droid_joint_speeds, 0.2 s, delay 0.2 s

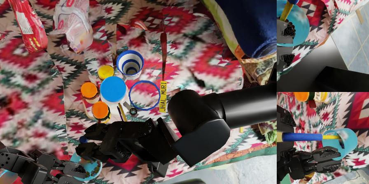R joints -61 -38 83 -130 82 -32 42, 297 121 195, 28 68 -68, -80 56 23, 19. L joints -69 70 -112 -102 15 -25 -50, 216 175 67, -36 -61 -70, -82 57 -8, 7. Camera 158 6 865, 34 -8 -94, -23 -97 0

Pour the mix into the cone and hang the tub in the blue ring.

[0.03, 0.15, 0.02, 0.01, -0.02, 0.02, 0.16, 1.00, 0.00, 0.00, 0.00, 0.00, 0.00, 0.00, 0.00, 1.00]
